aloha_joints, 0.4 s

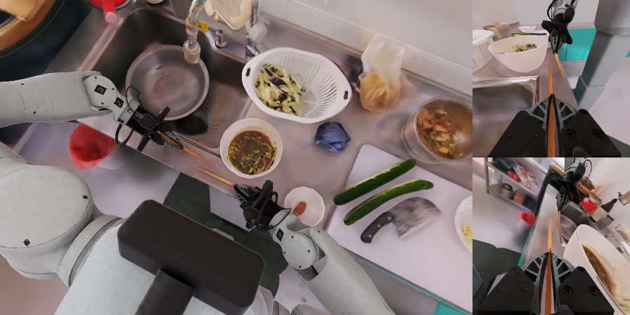R joints -92 -25 31 -127 -12 0 10, 200 18 47, 25 84 -48, 86 4 51, 7. L joints 31 -6 17 -95 -42 -35 -51, 234 217 51, -4 -86 -51, -100 6 -2, 6. Camera 116 -25 802, 21 10 -97, 45 -90 0
[0.548, -0.112, 0.302, -1.665, -0.734, -0.609, -0.884, 0.07, -1.601, -0.433, 0.541, -2.208, -0.214, -0.005, 0.182, 0.08]

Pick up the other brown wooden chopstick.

[0.575, -0.138, 0.320, -1.632, -0.735, -0.629, -0.849, 0.00, -1.609, -0.474, 0.531, -2.171, -0.218, 0.002, 0.171, 0.00]
